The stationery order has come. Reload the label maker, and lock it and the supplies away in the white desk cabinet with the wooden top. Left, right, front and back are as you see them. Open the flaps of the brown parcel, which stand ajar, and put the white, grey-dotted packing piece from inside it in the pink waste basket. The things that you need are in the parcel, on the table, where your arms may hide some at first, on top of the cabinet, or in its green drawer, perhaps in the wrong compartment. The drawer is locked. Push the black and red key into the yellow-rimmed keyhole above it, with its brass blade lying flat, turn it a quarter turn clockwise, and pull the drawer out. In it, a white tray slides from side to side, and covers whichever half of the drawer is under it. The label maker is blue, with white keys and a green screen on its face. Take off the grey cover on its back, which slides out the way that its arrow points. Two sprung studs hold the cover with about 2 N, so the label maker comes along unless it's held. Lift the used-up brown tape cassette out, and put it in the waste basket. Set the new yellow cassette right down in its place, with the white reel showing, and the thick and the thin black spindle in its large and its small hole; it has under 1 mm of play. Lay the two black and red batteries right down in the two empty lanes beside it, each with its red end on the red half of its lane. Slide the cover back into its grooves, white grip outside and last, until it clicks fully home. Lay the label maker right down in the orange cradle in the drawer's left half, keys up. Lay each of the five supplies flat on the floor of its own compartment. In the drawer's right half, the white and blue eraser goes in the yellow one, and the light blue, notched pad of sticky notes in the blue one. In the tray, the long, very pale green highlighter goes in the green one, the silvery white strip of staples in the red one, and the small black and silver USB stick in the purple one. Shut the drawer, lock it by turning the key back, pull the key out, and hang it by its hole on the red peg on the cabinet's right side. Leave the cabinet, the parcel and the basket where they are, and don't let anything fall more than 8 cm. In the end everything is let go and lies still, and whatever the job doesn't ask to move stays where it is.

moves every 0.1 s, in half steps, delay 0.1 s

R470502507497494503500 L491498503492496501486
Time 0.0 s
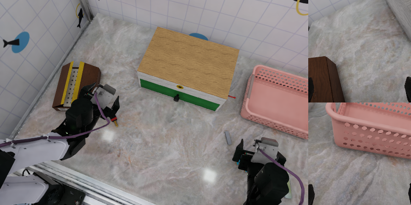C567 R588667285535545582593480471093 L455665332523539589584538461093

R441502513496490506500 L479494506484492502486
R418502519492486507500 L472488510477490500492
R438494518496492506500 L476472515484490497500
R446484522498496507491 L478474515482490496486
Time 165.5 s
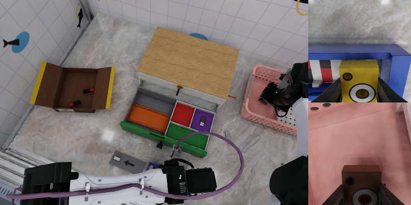C567 R612679333509592538583514446033 L515676254508599507594495466033

hold
hold
R502500499500500500518 L496502501
R502500499500500500518 L496504499501502502490
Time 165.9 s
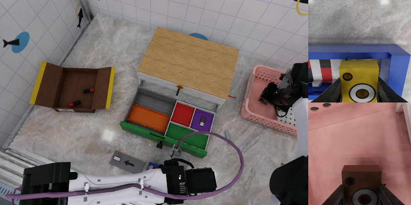C567 R612679333509592538583514446037 L515676254508599507594495466033

R500500500500500500513 L496504499
L496504499
R501470504506500498500 L496502499
R502440506511500496500 L496504499
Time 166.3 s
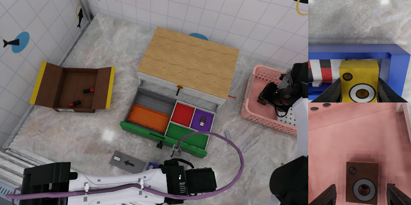C567 R612679333509592538583514446050 L515676254508599507594495466033

R502426506515500495500 L496502499
R503398508519500493500 L496504499
R503368508524500491500 L496502499
R504356511526500490500
R502348495523496487500
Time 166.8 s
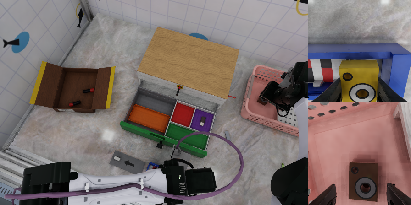C567 R612675334510591541583515446050 L515676254508599507594495465033

R498352477516492486500
R497378474512492487500
R497404446502488487500
R498432418493484486500
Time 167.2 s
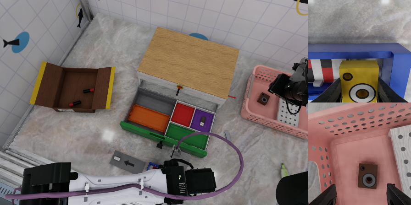C567 R612659333513587548586515451050 L515676254507599507594495465033

R502444401488482483500
R512444398489482483500
R519442401493482481500
R521448401494482483500
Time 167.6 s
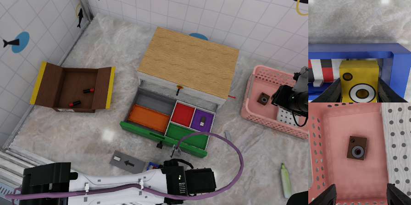C567 R610658320512590541590508458050 L515676254507599507594495465033

R519460401496482482500
R518468404496482482500
R514472405496480484500
R517474411498480484500
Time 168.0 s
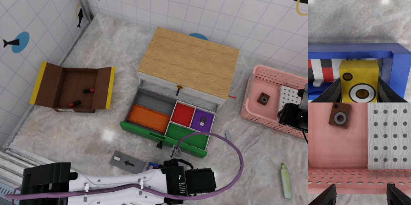C567 R612659302512593535594501467050 L515676254507599507594495465033

R517478411499482485500
R516484409499482485500
R513488412500482487500
R511494413500482489500
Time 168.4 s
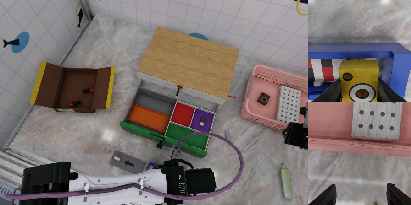C567 R614662290512594531596496473050 L515676254507599507594495465033

R510496416500482489500
R509500418501480491500
R509504420501480491500
R507504427503482490500
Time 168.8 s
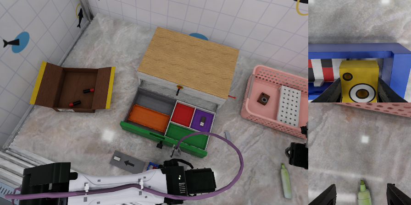C567 R616666276512595528598493481050 L515676254507599507594495465033

R504496447504486492500
R505492460506486494500
R505490466506488494500
R503494463505490496500
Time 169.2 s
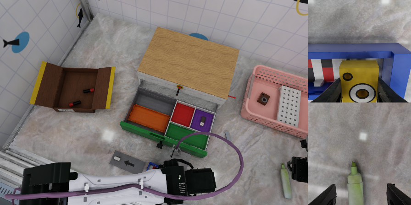C567 R618670267512596526599491487050 L515676254507599507594496465033

R500494464505492496500
R499490473505492496500
R497486475505494496500
R499484479507496495500
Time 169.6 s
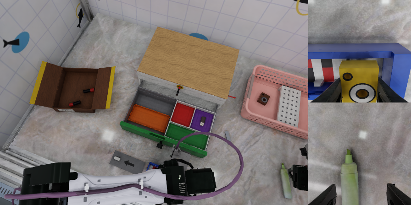C567 R619673262511596526599491491050 L515676254507599507594496465033

R496484478505496496500
R496486478505496496500
R496486478505496496500
R496484482506498498500
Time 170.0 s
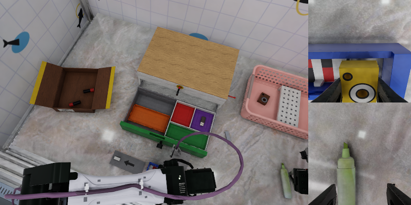C567 R620675260511596526599490493050 L515676254507599507594496465033

R493480488506498498500
R493478492506498498500
R491478493506500498500
R491478493506500498500
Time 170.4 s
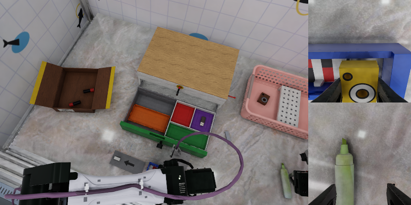C567 R620675259511596526599490494050 L515676254507599507594496465033

R491478493506500498500
R494480494
R496490495
R496500495
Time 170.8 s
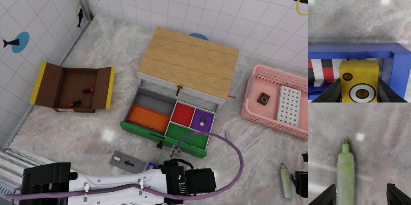C567 R620672259513595529599488493050 L515676254507599507594496465033

R494506494
R497504497
R497502497
hold
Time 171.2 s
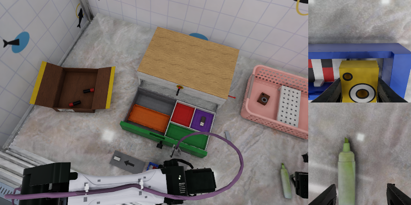C567 R619672258513595529599489493050 L515676254507600507594496465033

hold
R489522493494504506500 L498506501
R483538489491506510500 L498512501499500503490
R483540489491506512500 L498512501
R484548491488506513500 L503514501499500503490
R487552494488506513500 L501518502
R487550494488506513500 L500520500499500504490
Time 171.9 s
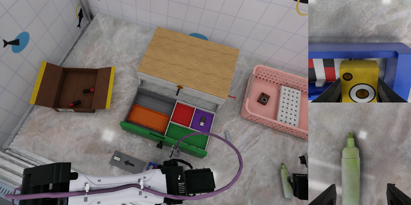C567 R618675257510596526599491493050 L514677254506600507594496465033

R489546493488506513500 L500524500500500506490
R489542493489506510500 L498526501500500506490
R489542493489506510500 L498530501499500509490
R491540493489504510500 L496534501499500509490
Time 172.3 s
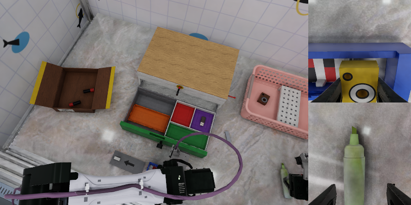C567 R617679256507597523600495493050 L514677254506600507594496465033

R489540493489504510500 L496540499500500511490
R492536495491504510500 L496540499500500511490
R492532496492504507500 L494542500498500511490
R494528496494504506500 L494544500498500511490
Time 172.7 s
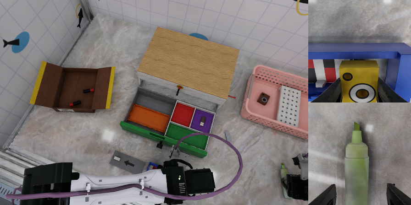C567 R616682255504598520600497493050 L514678254506600507594497465033

R493526498494504506500 L494540500498500511490
R492526496494504506500 L496538499500500511490
R492526496494504506500 L496536501499500509490
R492526496494504506500 L496534501499500509490
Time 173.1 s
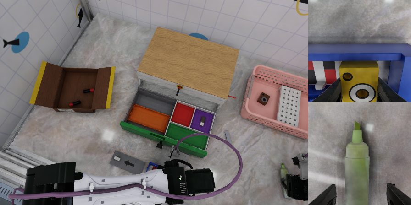C567 R616682255504598520600497493050 L513679254504600507594498465033

R492526496494504506500 L496532501499500509490
R493520498493504505500 L496532501499500509490
R497510499 L498528501498500507490
L500522500
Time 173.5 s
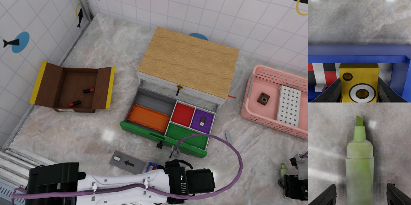C567 R616685255501598518600500492050 L513680254503600507594500465033

L498522501
L498522501
R503500501499500498464 L504506501500500500490
R503500501499500498464 L509488501500500494490
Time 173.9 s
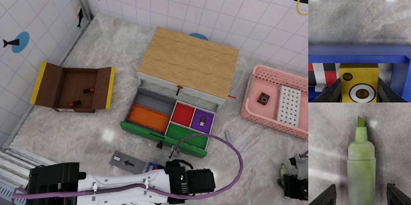C567 R615685255501598517600500491033 L513680254503600507594500465033

R504500499499500498480 L511490500
R502500499499500498490 L513490502
R508474505506500494490 L513490502
R512452509512500487490 L513490502
R513438512515500484490 L511490502
R513438512515500484490 L513490502
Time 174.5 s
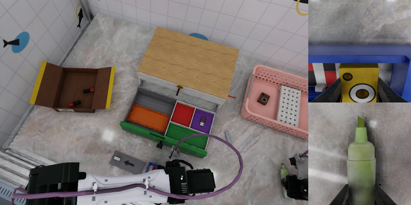C567 R616684255503598519600499491024 L513680254503600507594500465033

R513438512515500484490 L511492500
R510446509514500486490 L511492500
R510446509514500486490 L511492500
R510446509514500486490 L511492500
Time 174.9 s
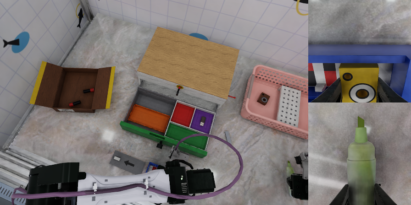C567 R617679256507597523599495491024 L513680254503600507594500465033

R509450507512500487490 L511492500
R507454508511500490490 L508494499
R507456508511500490490 L504496499
R507454508513500489490
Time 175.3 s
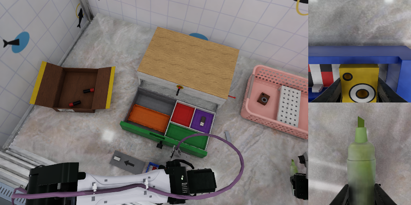C567 R618675257510596526599492490024 L514679254504600507594498465033

R509454507513500489490
R507458508511500490490
R506464506509500490490
R506468506508500493490
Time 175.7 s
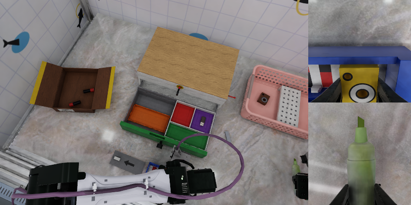C567 R618673257512595527599490490024 L515679254505600507594498465033

R506468506508500493490
R506468506508500493490
R506468506508500493490
R506472504508500493490
R503480503504500494490
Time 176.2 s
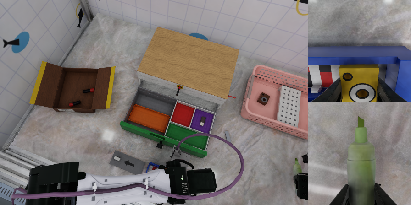C567 R618670258514594530599488490024 L515679254505600507594498465033

R503492503
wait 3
L497502499
L497506499499500503490
L496510499
L494514500499500504490
L493518498500500506490
L491524499499500509490
L489526500499500509490
L489530500500500511490
L489530498500500511490
L489530498500500511490
L489530500500500511490
L489530500500500511490
L489530500500500511490
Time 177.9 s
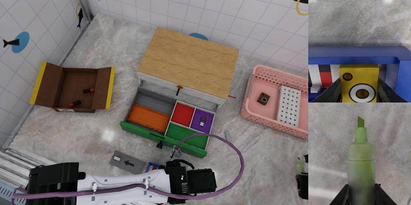C567 R618669258515594531599487490024 L515680254505600507594498465033

L489526500499500509490
L489524500499500509490
L491524499499500509490
L491524499499500509490
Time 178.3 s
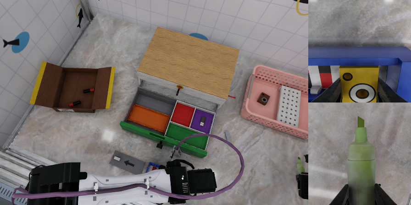C567 R619669258515594531599487490024 L515680254504600507594499465033

L491524499499500509490
L491524499498500507490
L491524499498500507490
L494506500499500503490
L496490501499500498490
L496490501
L498492501
L497492499
L497492499
L497492499
L497492499
L497492499
L497492499
L497492499
L497492499
L497494499
L497492499
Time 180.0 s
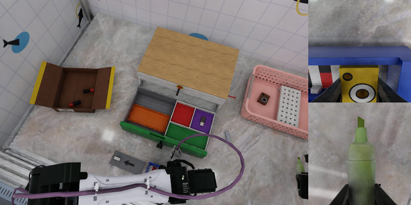C567 R619669258515594531599487490024 L514680254504600506593499464033

L500492500
L503492501
hold
hold
